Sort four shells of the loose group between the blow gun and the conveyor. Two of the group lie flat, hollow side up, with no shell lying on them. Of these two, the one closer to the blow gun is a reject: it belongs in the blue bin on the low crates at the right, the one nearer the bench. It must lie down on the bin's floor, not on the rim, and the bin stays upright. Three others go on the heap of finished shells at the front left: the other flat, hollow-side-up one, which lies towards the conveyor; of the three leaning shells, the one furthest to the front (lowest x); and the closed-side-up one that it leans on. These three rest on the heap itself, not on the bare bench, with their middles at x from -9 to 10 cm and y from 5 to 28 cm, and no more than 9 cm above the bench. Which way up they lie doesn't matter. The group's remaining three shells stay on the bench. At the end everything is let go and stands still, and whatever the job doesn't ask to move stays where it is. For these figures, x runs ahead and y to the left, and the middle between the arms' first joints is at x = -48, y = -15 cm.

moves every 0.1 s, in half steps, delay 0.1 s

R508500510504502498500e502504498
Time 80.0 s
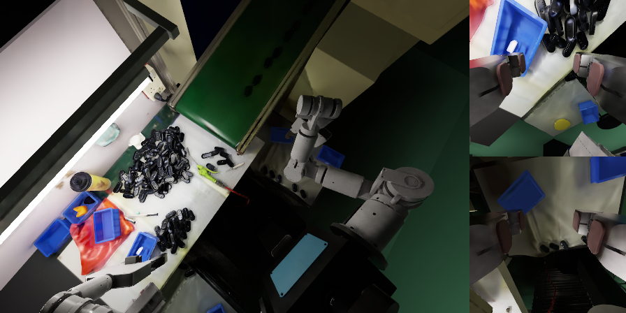C578 R592757327503600502569499428101e575714279 L416731182506600494599495510102e418687144

R529504529515510489500e509520488
R551500563529518479500e517536477
R568486591543522474500e525548469
R573460612555524473500e534558462
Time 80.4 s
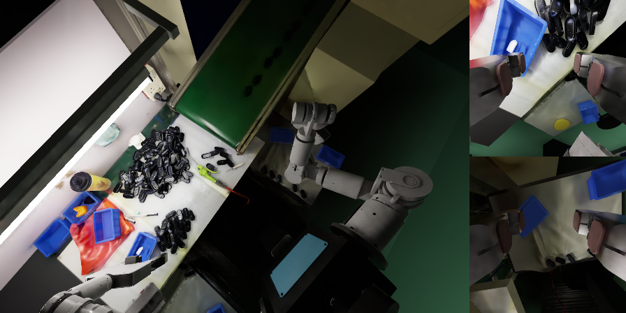C578 R601755342517596523561508421101e578720276 L416731182506600494599495510102e418688144

R562428619565520475500e542564454
R539394616575514480500e551568446
R503366602581508486500e559568439
R462350576578498494500e561562439
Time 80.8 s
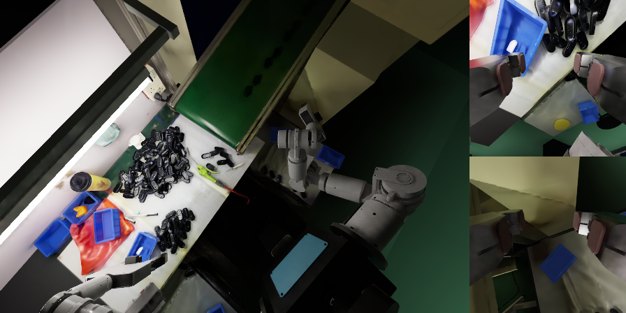C578 R608735364533572562555538426101e586731267 L416731182506600494599495510102e418688144

R428344545574486502500e563556439
R403348513566480507500e563548441
R391368485556476509500e557538447
R395396467544474510500e552532454
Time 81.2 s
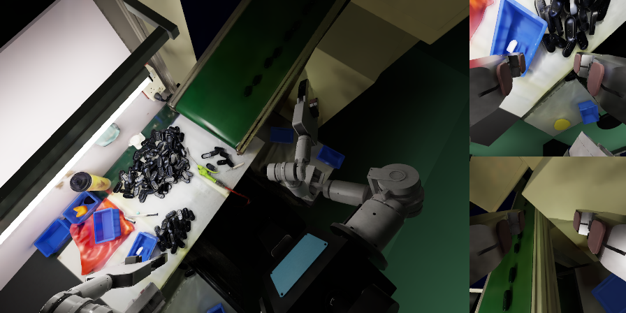C578 R587698372521525595559574468101e598742256 L416731182506600494599495510102e418688144

R416428462530478509500e540522464
R453462472516488507500e523512477
R487490487506496502500e510506490
R504504498
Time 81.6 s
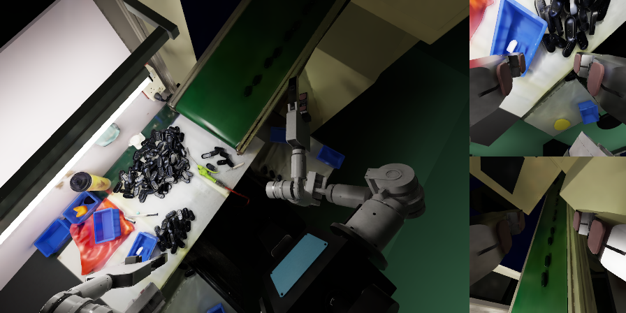C578 R574687366509511599558580486101e604746250 L416731182506600494599495510102e418688144

R508506500
R508506498
R508506498
R508506500
R506504500
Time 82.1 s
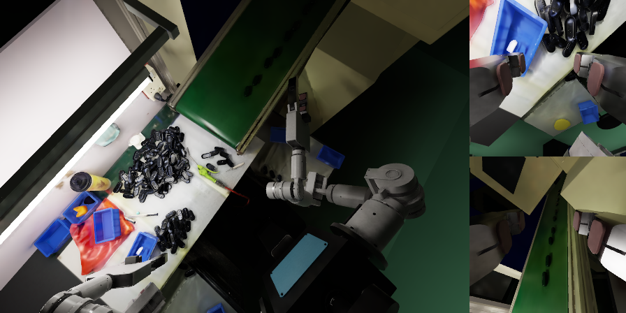C578 R574687366509510599558580486101e605746250 L416731182506600494599495510102e418688144

R504504500
hold
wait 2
R500500504e498500500
R495498514502498498500e506504504
